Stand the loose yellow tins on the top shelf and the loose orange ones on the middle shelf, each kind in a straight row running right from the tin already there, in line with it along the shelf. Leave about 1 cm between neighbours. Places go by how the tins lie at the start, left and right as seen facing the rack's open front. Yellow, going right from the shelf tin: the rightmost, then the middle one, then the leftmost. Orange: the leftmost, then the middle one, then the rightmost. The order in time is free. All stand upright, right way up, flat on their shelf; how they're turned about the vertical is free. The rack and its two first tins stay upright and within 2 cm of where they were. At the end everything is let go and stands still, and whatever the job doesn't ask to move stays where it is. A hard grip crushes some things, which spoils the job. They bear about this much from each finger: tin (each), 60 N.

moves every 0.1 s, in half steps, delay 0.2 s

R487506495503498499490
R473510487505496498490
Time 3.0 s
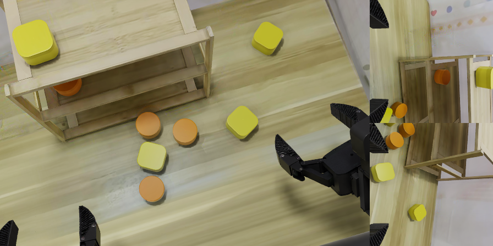C578 R546702301460561568587502549106e610627189 L440697261483558580598500521105e472627134

R442522473504490501481e525510529
R420530462505486504485e528518539
R400538453507482505480
R388544446506482507486
R384546446506480507482
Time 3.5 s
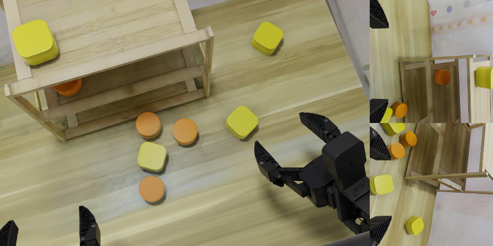C578 R534707295455558568583499555086e612629194 L440697261483558580598500521105e472627134

R385546449506482507487e478550541
R387548449506482507491e476554546
R387548449508480507500
R390552451506482507500
R390554451506482507500
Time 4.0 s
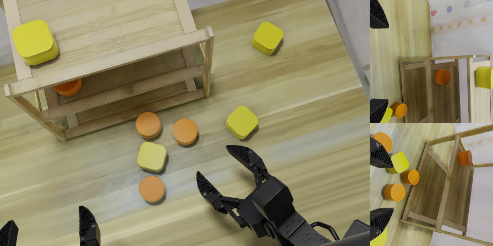C578 R506718282442551563573500568066e605641201 L440697261483558580598500521105e472627134

R404552460506484507500e453550555
R419550466504486506500e459546561
R448540480504486506500
R470534488504488506500
R488520498502492501500
